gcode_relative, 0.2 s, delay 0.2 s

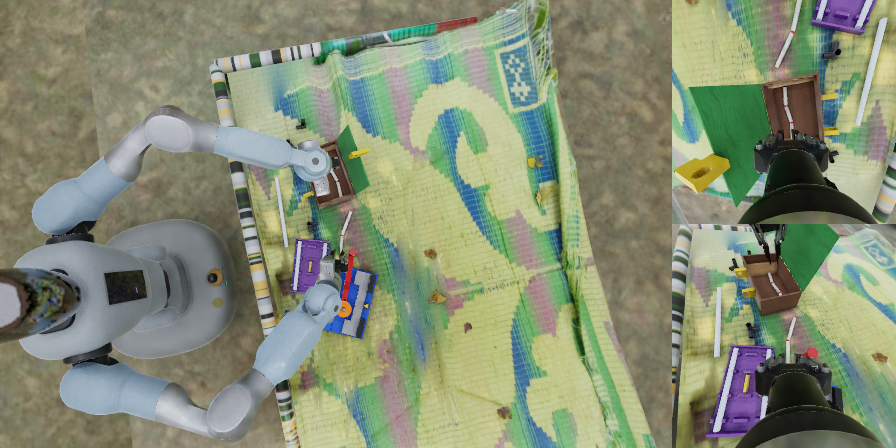R 650 -24 62, 26 44 -86, 95 -30 13, 22. L 686 260 101, 20 18 -96, -98 7 -19, 19. Camera 634 -57 1429, 2 9 -100, 97 -22 0

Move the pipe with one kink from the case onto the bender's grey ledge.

T1 G91 G1 X0.0 Y0.0 Z0.0 A0.0 B0.0 C0.0 S22.4
T2 G91 G1 X0.0 Y0.3 Z-0.9 A0.2 B0.1 C0.0 S20.0
